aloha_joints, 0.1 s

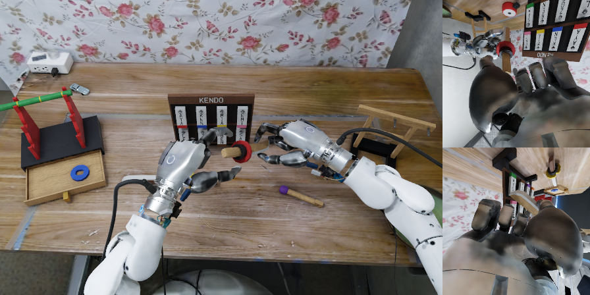R joints -52 -48 -13 -87 -25 45 0, 514 -126 185, 4 89 -45, -85 -20 -48, 24, tips 32 -142 244, 31 -176 244, 29 -143 144, 51 -138 138, 63 -148 117. L joints 76 22 27 -130 56 7 4, 447 -50 262, 45 -75 -50, 86 20 47, 66, tips -53 133 232, -50 210 231, -14 157 133, 6 160 130, 24 168 117. Camera 32 -28 877, 57 0 -82, -1 -100 0
[1.329, 0.385, 0.468, -2.264, 0.974, 0.116, 0.076, 0.70, -0.053, 0.133, 0.232, -0.050, 0.210, 0.231, -0.014, 0.157, 0.133, 0.006, 0.160, 0.130, 0.024, 0.168, 0.117, -0.916, -0.836, -0.227, -1.512, -0.431, 0.785, 0.008, 0.25, 0.032, -0.142, 0.244, 0.031, -0.176, 0.244, 0.029, -0.143, 0.144, 0.051, -0.138, 0.138, 0.063, -0.148, 0.117]

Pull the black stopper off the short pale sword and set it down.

[1.323, 0.373, 0.478, -2.247, 0.986, 0.119, 0.086, 0.56, -0.052, 0.136, 0.232, -0.049, 0.208, 0.231, -0.014, 0.157, 0.133, 0.006, 0.160, 0.130, 0.024, 0.168, 0.117, -0.916, -0.836, -0.227, -1.512, -0.431, 0.785, 0.008, 0.05, 0.032, -0.142, 0.244, 0.031, -0.176, 0.244, 0.029, -0.143, 0.144, 0.051, -0.138, 0.138, 0.063, -0.148, 0.117]
